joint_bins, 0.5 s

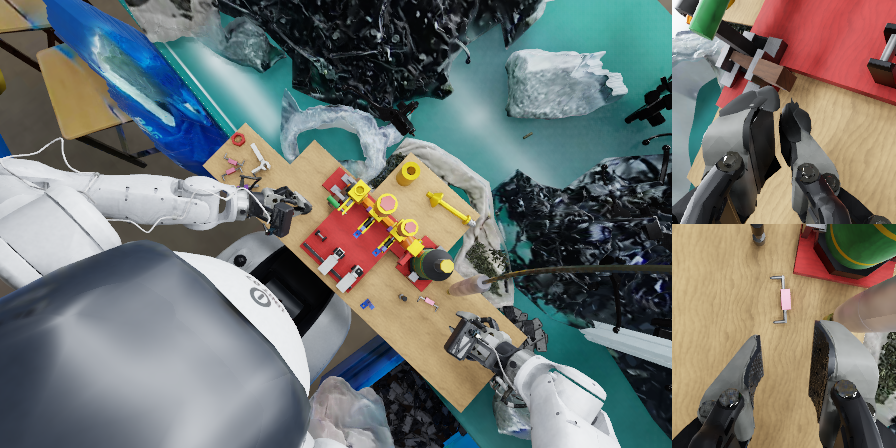R joints -120 39 80 -99 -63 -34 -40, 317 -331 182, -4 60 -80, 98 18 8, 28. L joints 109 -40 -57 -122 102 0 -4, 278 99 116, 64 -64 -42, -76 -42 -50, 0. Camera 241 -31 985, 6 6 -100, 69 -73 0

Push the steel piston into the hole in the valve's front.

65 100 163 145 135 141 105 60 128 128 128 128 128 128 128 0
